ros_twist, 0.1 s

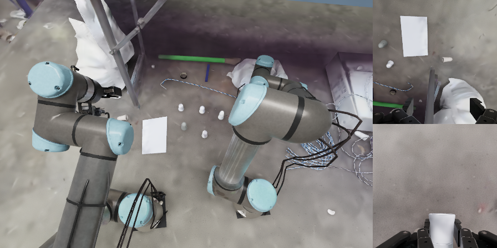R 467 -344 55, -21 7 -97, 33 94 0, 38. L 374 304 428, 50 1 -87, 1 100 1, 88. Camera -86 40 1007, 47 -3 -88, -11 -99 -2

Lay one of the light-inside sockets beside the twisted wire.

right_twist: {linear: {x: 0.004, y: -0.006, z: -0.003}, angular: {x: 0.02, y: 0.04, z: -0.03}}
right_gripper: {position: 0.000}
left_twist: {linear: {x: 0.000, y: 0.000, z: 0.000}, angular: {x: 0.00, y: 0.00, z: 0.00}}
left_gripper: {position: 0.088}
